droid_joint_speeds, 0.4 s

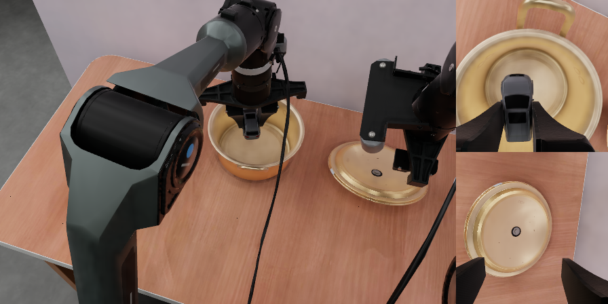R joints 2 100 -80 4 58 -92, 397 -126 146, 29 4 -96, 96 6 29, 74. L joints -9 112 -88 0 66 -29, 409 112 90, 9 0 -100, 37 -93 4, 28. Camera -27 10 658, 53 17 -83, 31 -95 0

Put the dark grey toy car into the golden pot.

[0.00, 0.12, -0.18, -0.02, 0.17, 0.02, 0.25, 0.00, 0.35, -0.06, 0.01, -0.02, -0.01, 1.00]
